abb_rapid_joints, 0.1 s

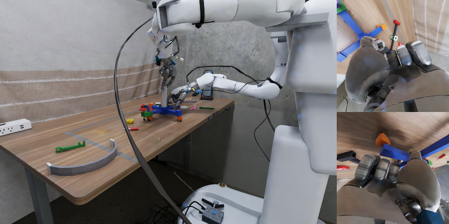R joints -59 -9 -14 -111 -60 -13 38, 545 -40 50, 9 44 -89, -98 20 0, 38, tips -52 -138 234, -48 -185 235, -20 -142 134, 1 -143 131, 21 -149 123. L joints -24 48 84 -99 60 -39 -8, 567 21 184, 60 13 -79, 20 -98 0, 46, tips -70 138 220, -69 195 221, -32 149 122, -11 151 120, 9 157 112. Camera -16 916 329, 50 -82 -27, -85 -52 0
T_ROB_R: MoveAbsJ [-59.2,-9.1,-14.5,-110.8,-59.8,-13.4,37.9], vmax, fine, tool0;
T_ROB_R: g_MoveTo 37.8;
T_ROB_R: Set_thumb [-52.0,-138.1,234.5];
T_ROB_R: Set_index [-48.4,-184.6,234.5];
T_ROB_R: Set_middle [-19.9,-142.3,134.2];
T_ROB_R: Set_ring [1.1,-142.9,130.8];
T_ROB_R: Set_little [20.9,-148.7,123.5];
T_ROB_L: MoveAbsJ [-23.8,48.1,84.5,-99.4,59.9,-39.4,-8.1], vmax, fine, tool0;
T_ROB_L: g_MoveTo 46.1;
T_ROB_L: Set_thumb [-69.7,137.6,220.1];
T_ROB_L: Set_index [-68.9,195.0,220.8];
T_ROB_L: Set_middle [-31.6,148.8,122.2];
T_ROB_L: Set_ring [-10.7,150.6,119.7];
T_ROB_L: Set_little [9.0,156.5,112.4];

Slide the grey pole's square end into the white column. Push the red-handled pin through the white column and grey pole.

T_ROB_R: MoveAbsJ [-59.2,-10.0,-12.9,-114.8,-59.4,-14.3,41.4], vmax, fine, tool0;
T_ROB_R: g_MoveTo 41.3;
T_ROB_R: Set_index [-48.1,-183.7,234.4];
T_ROB_L: MoveAbsJ [-24.9,49.8,83.5,-103.6,56.6,-39.2,-11.7], vmax, fine, tool0;
T_ROB_L: g_MoveTo 48.4;
T_ROB_L: Set_thumb [-69.6,138.0,220.1];
T_ROB_L: Set_index [-68.8,194.5,220.7];
